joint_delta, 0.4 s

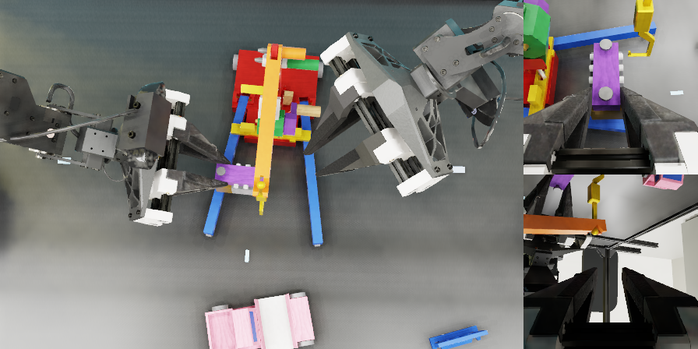R joints -14 -12 29 48 49 107, 28 -57 223, -36 65 -67, -88 -48 0, 20. L joints 15 6 56 30 -34 -14, 49 55 86, -6 -86 -51, -100 7 -1, 22. Camera -149 -10 780, 27 2 -96, 3 -100 -1

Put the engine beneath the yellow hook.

R500500500500500500501 L485561441468493510478
